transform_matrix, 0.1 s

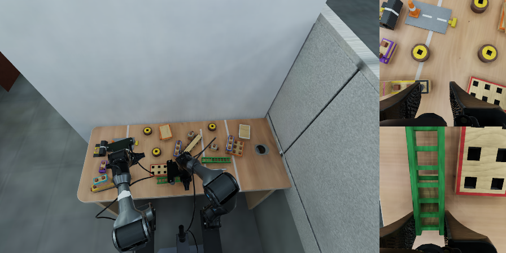R 177 -34 32, 0 0 -100, 100 6 -1, 31. L 221 229 166, 37 12 -92, 32 -95 0, 37. Camera -173 -37 1026, 56 -3 -83, -4 -100 0
right matrix: -0.060 0.998 -0.005 0.177 0.998 0.060 -0.003 -0.034 -0.003 -0.005 -1.000 0.032; gripper: 0.031
left matrix: 0.873 0.317 0.371 0.221 0.292 -0.948 0.125 0.229 0.391 -0.001 -0.920 0.166; gripper: 0.037

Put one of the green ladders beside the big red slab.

right matrix: -0.054 0.999 -0.006 0.177 0.999 0.054 -0.002 -0.034 -0.002 -0.006 -1.000 0.029; gripper: 0.000
left matrix: 0.873 0.318 0.371 0.222 0.293 -0.948 0.125 0.229 0.391 -0.001 -0.920 0.166; gripper: 0.038
